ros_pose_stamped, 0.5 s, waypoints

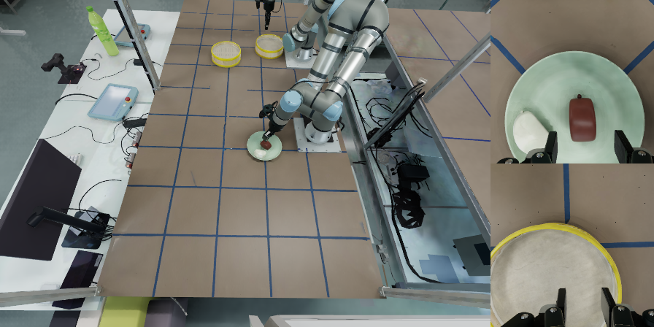R 284 -506 154, 2 0 -100, -1 -100 0, 36. L 305 467 111, 16 -15 -98, -68 -73 0, 56. Camera 458 1132 1012, -3 -48 -88, -100 -1 4
right_pose: {position: {x: 0.2838, y: -0.5058, z: 0.1536}, orientation: {x: -1.000, y: 0.004, z: -0.008, w: 0.001}}
right_gripper: {position: 0.0362}
left_pose: {position: {x: 0.3054, y: 0.4667, z: 0.1111}, orientation: {x: 0.926, y: -0.362, z: 0.101, w: 0.040}}
left_gripper: {position: 0.0559}

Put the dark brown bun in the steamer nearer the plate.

right_pose: {position: {x: 0.2405, y: -0.5601, z: 0.1127}, orientation: {x: -1.000, y: -0.003, z: 0.000, w: -0.001}}
right_gripper: {position: 0.0363}
left_pose: {position: {x: 0.2998, y: 0.4724, z: 0.1042}, orientation: {x: 0.922, y: -0.370, z: 0.107, w: 0.042}}
left_gripper: {position: 0.0556}
